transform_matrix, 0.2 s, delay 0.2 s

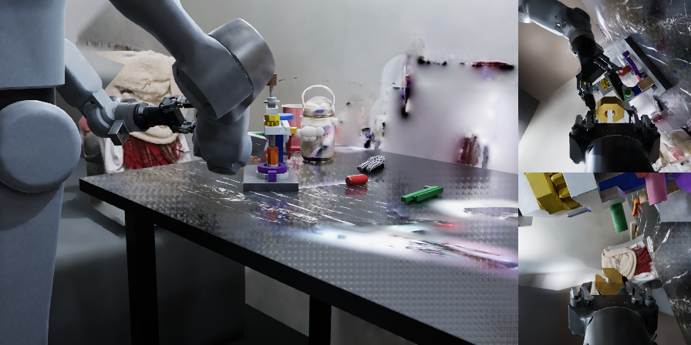R 465 102 147, 45 89 8, -22 20 -96, 68. L 471 112 148, 46 -88 8, 53 20 -83, 54. Camera -278 -1018 304, 61 76 -22, 78 -62 0
right matrix: 0.866 -0.218 0.451 0.465 -0.413 0.198 0.889 0.102 -0.283 -0.956 0.081 0.147; gripper: 0.068
left matrix: -0.714 0.528 0.459 0.471 -0.422 0.199 -0.885 0.112 -0.558 -0.826 0.080 0.148; gripper: 0.054

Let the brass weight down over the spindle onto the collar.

right matrix: 0.865 -0.219 0.452 0.470 -0.414 0.199 0.888 0.111 -0.284 -0.955 0.082 0.147; gripper: 0.028
left matrix: -0.714 0.528 0.460 0.471 -0.422 0.199 -0.884 0.112 -0.559 -0.825 0.081 0.148; gripper: 0.013
